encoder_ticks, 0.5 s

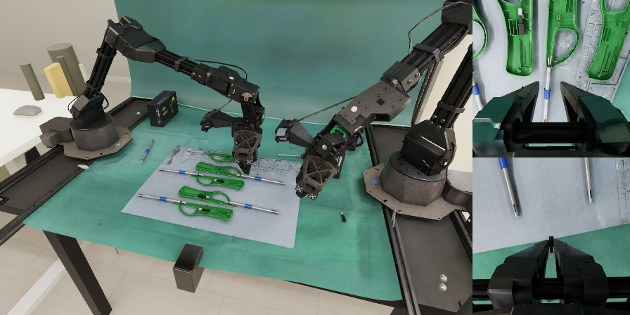R joints 32 -9 51 -23 36 59, -107 -201 51, 7 33 -94, 99 -17 1, 5. L joints -3 38 -21 0 74 171, -36 -51 46, 1 3 -100, 100 8 1, 27. Camera -630 -188 493, 79 22 -57, 27 -96 -1
2410,1948,2633,1787,2454,2722,5,2011,2485,1807,2048,2894,3998,27

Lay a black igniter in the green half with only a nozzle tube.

2154,2157,2295,1969,2511,2258,0,2031,2151,2296,2046,2730,3524,28
